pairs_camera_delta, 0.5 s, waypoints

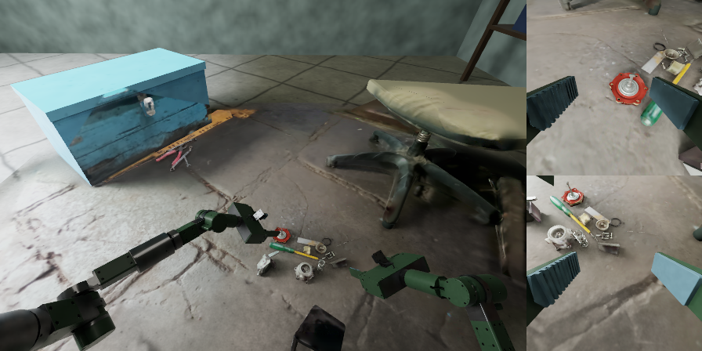R 309 272 755, -25 17 95, 90 -31 29, 86. L 24 184 937, 71 20 67, 47 58 -67, 86. Base. Camera 818, 0 -75 -66

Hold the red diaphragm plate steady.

R: position x=-92 y=+10 z=+50 rotation rx=-7.1 ry=-23.5 rz=-30.2 | L: rotation rx=+0.1 ry=+0.0 rz=-0.1
